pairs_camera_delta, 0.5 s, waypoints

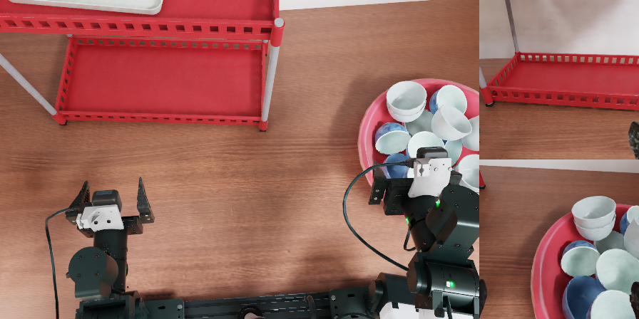R 302 13 728, 3 -68 74, 100 -4 -7, 97. L -237 50 747, -9 -89 44, 100 -7 6, 96. Camera 899, 0 -33 -95

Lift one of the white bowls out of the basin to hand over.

R: position x=+120 y=-51 z=-70 rotation rx=-35.9 ry=+9.2 rz=+3.4
